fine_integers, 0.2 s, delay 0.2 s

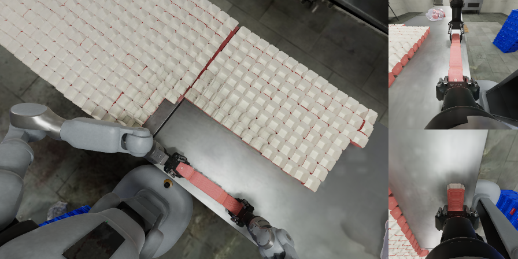R 307 -301 28, -1 34 -94, -100 -4 0, 54. L 297 -54 29, 4 -68 -73, -100 -6 0, 54. Camera 355 -54 975, 12 9 -99, 61 -79 0
30673,-30142,2752,-20669,19946,3650,5443,29713,-5387,2950,18387,-17321,7236,5421

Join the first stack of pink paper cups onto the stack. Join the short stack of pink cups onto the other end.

30576,-28898,2736,-20677,19906,3699,4312,29773,-6479,2832,18412,-17322,7234,4342
